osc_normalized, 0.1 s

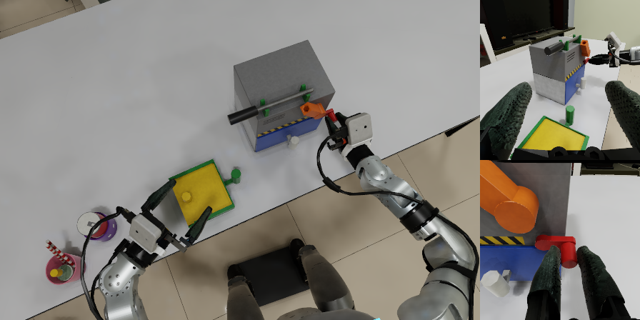R 414 -229 124, 95 4 -30, 4 -100 1, 16. L 320 131 236, 56 -82 -6, -83 -56 -1, 74. Camera 175 81 869, 28 -10 -96, -33 -94 0

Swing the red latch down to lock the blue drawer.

[-0.003, 0.007, -0.029, 0.000, 0.000, 0.000, 1.00, 0.000, 0.000, 0.000, 0.000, 0.000, 0.000, -1.00]
